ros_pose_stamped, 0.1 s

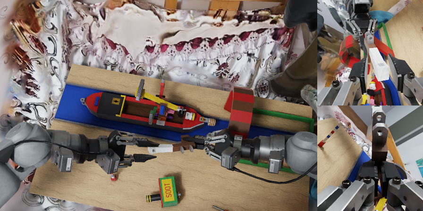R 419 -4 350, 18 96 -19, 66 2 75, 7. L 376 78 394, 12 -92 -38, -74 18 -65, 28. Camera 106 59 1290, 40 1 -92, 3 -100 0
right_pose: {position: {x: 0.4195, y: -0.0044, z: 0.3502}, orientation: {x: -0.331, y: -0.696, z: -0.617, w: 0.160}}
right_gripper: {position: 0.0070}
left_pose: {position: {x: 0.3765, y: 0.0779, z: 0.3936}, orientation: {x: 0.367, y: -0.746, z: 0.526, w: 0.181}}
left_gripper: {position: 0.0284}

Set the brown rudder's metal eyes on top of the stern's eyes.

right_pose: {position: {x: 0.4115, y: -0.0032, z: 0.3421}, orientation: {x: -0.348, y: -0.676, z: -0.621, w: 0.192}}
right_gripper: {position: 0.0000}
left_pose: {position: {x: 0.3712, y: 0.0726, z: 0.3861}, orientation: {x: 0.385, y: -0.727, z: 0.532, w: 0.199}}
left_gripper: {position: 0.0274}
